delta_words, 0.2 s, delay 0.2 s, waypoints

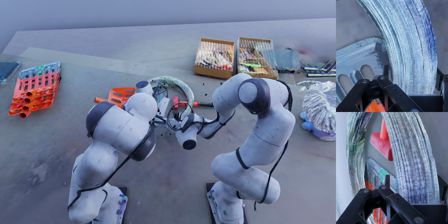R 27 1046 667, -19 53 83, 13 85 -52, 67. L -103 1038 630, 13 99 -4, -28 0 -96, 63. Camera 1093, -2 83 56, 100 2 0

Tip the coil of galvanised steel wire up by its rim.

R right 1 up 3 tipaway 0 open 1 L right 1 up 15 near 1 tipaway 1 tipright 3 close 41
